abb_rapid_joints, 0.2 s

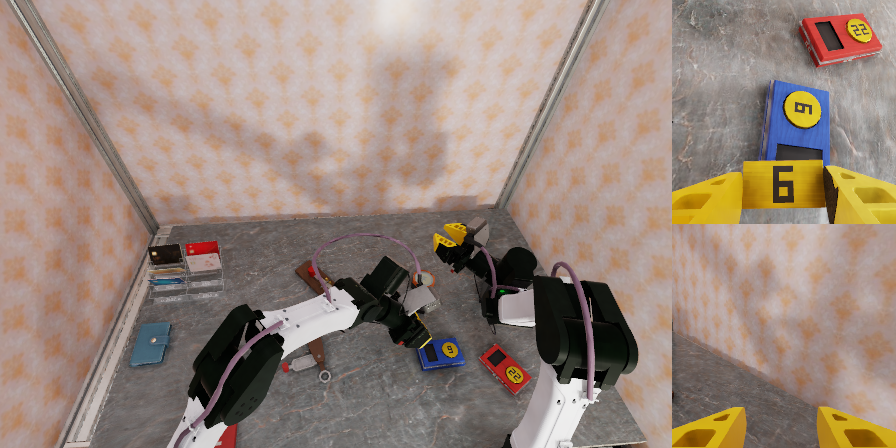R joints -13 113 49 76 -49 2, 479 -279 201, 79 61 11, 60 -79 11, 35. L joints -48 132 103 -23 31 11, 292 -198 88, -7 -74 -67, -95 -17 28, 40. Camera -49 8 800, 69 -3 -72, -6 -100 -1
T_ROB_R: MoveAbsJ [-12.6,113.0,48.6,75.5,-49.5,2.0], vmax, fine, tool0;
T_ROB_R: g_MoveTo 35.5;
T_ROB_L: MoveAbsJ [-48.3,131.7,103.2,-23.1,30.6,10.8], vmax, fine, tool0;
T_ROB_L: g_MoveTo 39.5;

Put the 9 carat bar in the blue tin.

T_ROB_R: MoveAbsJ [-12.7,113.0,48.5,76.0,-49.6,1.9], vmax, fine, tool0;
T_ROB_R: g_MoveTo 36.4;
T_ROB_L: MoveAbsJ [-52.0,133.4,105.8,-25.5,22.6,17.5], vmax, fine, tool0;
T_ROB_L: g_MoveTo 34.3;
